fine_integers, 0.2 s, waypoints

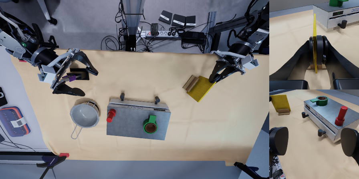R 250 -164 198, 63 77 -14, 77 -63 -1, 89. L 261 315 110, 87 -49 4, -49 -87 0, 4. Camera 148 1 553, 32 -2 -95, 0 100 -2
25042,-16406,19774,-18324,-8642,-15801,8940,26103,31547,10953,18915,-4945,19625,432

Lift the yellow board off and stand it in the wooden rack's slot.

25036,-16406,19752,-18333,-8643,-15794,8898,26200,31563,10731,18882,-4881,19692,0
